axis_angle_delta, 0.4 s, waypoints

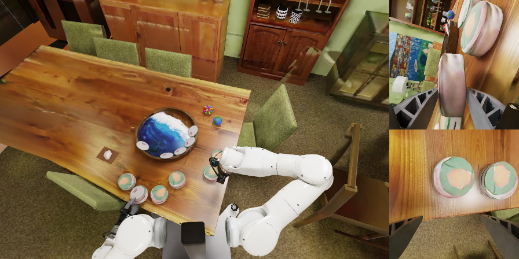R 344 -145 129, 19 5 -98, 91 -39 15, 81. L 216 339 59, 93 -31 -18, -25 -19 -95, 34. Camera -117 -8 1259, 56 1 -83, -1 -100 -2

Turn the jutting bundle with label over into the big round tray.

left position: 8.2 -2.9 4.8; rotation: -0.88 0.32 0.35 35.2; gripper: 0.0
